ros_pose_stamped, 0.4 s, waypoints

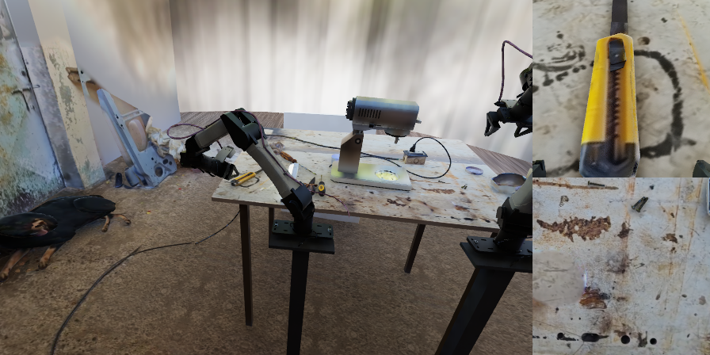R 278 -351 306, 45 1 -89, 2 -100 0, 90. L 299 627 77, 68 -46 -57, -55 -84 2, 64. Camera -774 325 649, 87 12 -48, 14 -99 0
right_pose: {position: {x: 0.2778, y: -0.3506, z: 0.3062}, orientation: {x: -0.973, y: -0.008, z: -0.231, w: 0.001}}
right_gripper: {position: 0.0896}
left_pose: {position: {x: 0.2990, y: 0.6268, z: 0.0772}, orientation: {x: 0.850, y: -0.249, z: 0.442, w: 0.139}}
left_gripper: {position: 0.0644}

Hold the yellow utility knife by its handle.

left_pose: {position: {x: 0.3267, y: 0.6170, z: 0.0165}, orientation: {x: 0.853, y: -0.246, z: 0.439, w: 0.136}}
left_gripper: {position: 0.0639}
